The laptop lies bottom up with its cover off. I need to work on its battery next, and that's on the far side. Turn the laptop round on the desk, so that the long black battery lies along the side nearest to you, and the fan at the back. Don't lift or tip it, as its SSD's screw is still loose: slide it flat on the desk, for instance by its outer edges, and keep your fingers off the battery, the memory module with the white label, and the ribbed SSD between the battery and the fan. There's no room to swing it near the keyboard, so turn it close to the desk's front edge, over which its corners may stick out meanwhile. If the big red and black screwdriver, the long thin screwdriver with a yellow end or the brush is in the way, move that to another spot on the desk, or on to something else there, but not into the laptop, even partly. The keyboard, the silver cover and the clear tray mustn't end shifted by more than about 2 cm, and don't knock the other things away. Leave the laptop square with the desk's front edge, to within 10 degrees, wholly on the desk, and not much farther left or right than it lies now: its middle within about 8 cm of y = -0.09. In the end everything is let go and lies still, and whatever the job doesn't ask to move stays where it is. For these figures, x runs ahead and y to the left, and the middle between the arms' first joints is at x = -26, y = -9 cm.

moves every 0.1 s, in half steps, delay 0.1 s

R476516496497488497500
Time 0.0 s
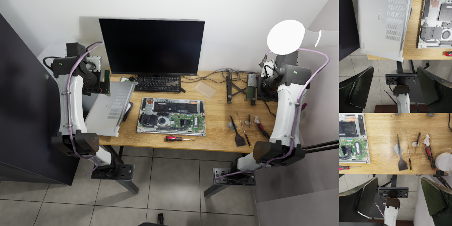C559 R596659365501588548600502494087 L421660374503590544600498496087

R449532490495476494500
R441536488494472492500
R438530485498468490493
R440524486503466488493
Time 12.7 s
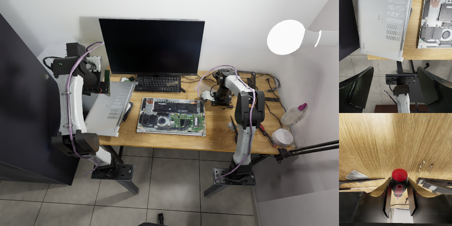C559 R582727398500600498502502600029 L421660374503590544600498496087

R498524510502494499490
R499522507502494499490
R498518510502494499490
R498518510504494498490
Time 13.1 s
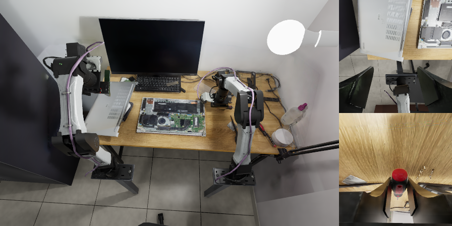C559 R582730398500600498501502600029 L421660374503590544600498496087

R498518510502494499490
R500514509502494499490
R500506509502494499490
R500502509502494499490
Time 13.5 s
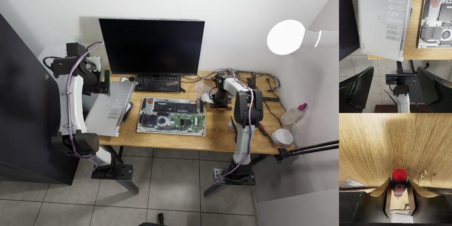C559 R582733399500600498501502600029 L421660374503590544600498496087

R499500507
R499500507
R499500507
R499498507
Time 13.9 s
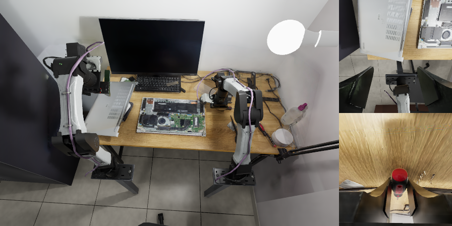C559 R582733399499600498500502600029 L421660374503590544600498496087

R498498505
R499496507
R500496504
R500496504
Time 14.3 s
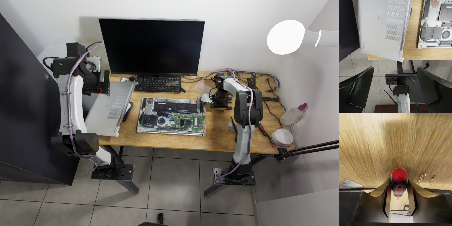C559 R582734399500600498499502600029 L421660374503590544600498496087

R500496504
R500496504
R500496504
R500496504
R502496504
R502496504
R502496504
R502496504
hold
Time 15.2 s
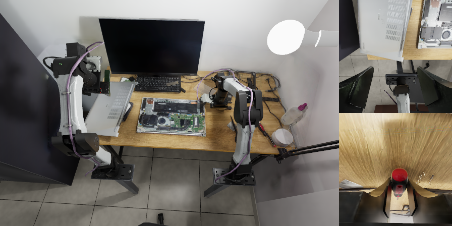C559 R582733399499600498499502600029 L421660374503590544600498496087

hold
hold
hold
R499500498500500500517
R499500498500500500517
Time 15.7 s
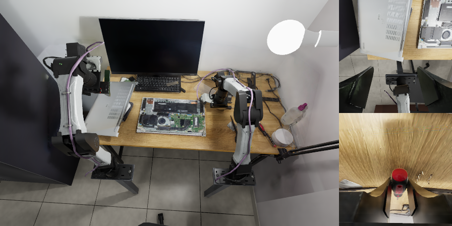C559 R582733400499600499499501600029 L421660374503590544600498496087

R499500498500500500515
hold
hold
hold
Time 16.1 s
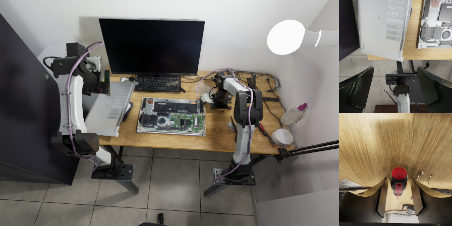C559 R582733400499600499499501600045 L421660374503590544600498496087

hold
R501470497
R501440497
R501422497
R490406487500510500500 L512514512498508501495
R480400472498518501500 L524528522499514503495
R466414456498532501500 L533542533497520503491
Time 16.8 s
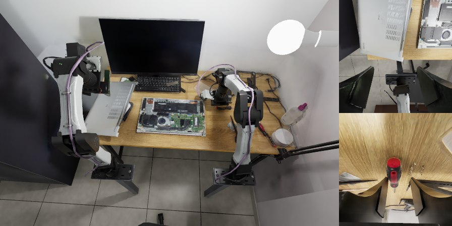C559 R582726402499600500500500600045 L421661374504590544600498495085

R451430448501544502500 L537548542498524505494
R440450442502552504494 L535546548501526506491
R440464442502556504494 L534546548502526508495
R445476438502560504493 L534544548503526507492
